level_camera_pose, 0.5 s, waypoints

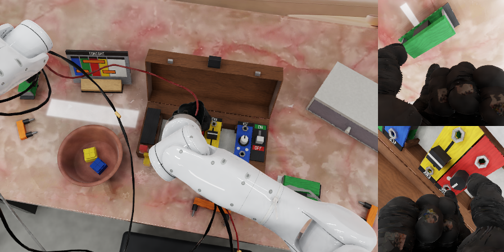R 11 877 349, -1 100 -7, -16 -7 -98, 30, tips 10 -124 199, 7 -168 198, 8 -122 129, 21 -120 123, 31 -118 111. L -453 856 517, 19 92 34, -98 20 1, 45, tips -16 114 192, -14 174 195, -1 122 126, 9 123 120, 18 125 101. Camera 957, 0 93 38, 100 0 0
R503719337499600493484493402030t500500500i500500500m500500500r500500500l500500500 L387714379519592534402520501045t500500500i500500500m500500500r500500500l500500500

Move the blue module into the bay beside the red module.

R514711336500600496484496401032 L387714379519592534402520501048
